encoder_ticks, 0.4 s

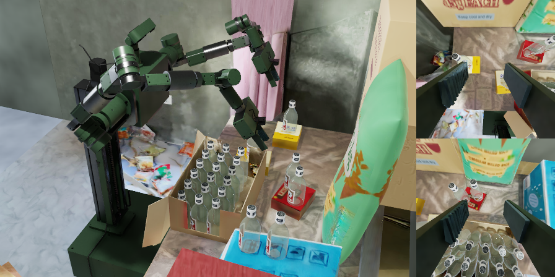R joints 46 79 -37 -83 111 53 53, 583 -178 349, 56 10 -82, 17 -99 0, 52. L joints -18 67 -22 -103 -84 111 -78, 517 254 367, 47 2 -88, 3 -100 0, 52. Camera 872 -1534 1303, -28 77 -56, 94 34 0
2575,2943,1632,1103,3313,2656,2655,52,1847,2805,1793,881,1096,3307,1165,52

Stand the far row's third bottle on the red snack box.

2579,2941,1632,1100,3314,2657,2654,52,1849,2806,1794,874,1098,3305,1162,52
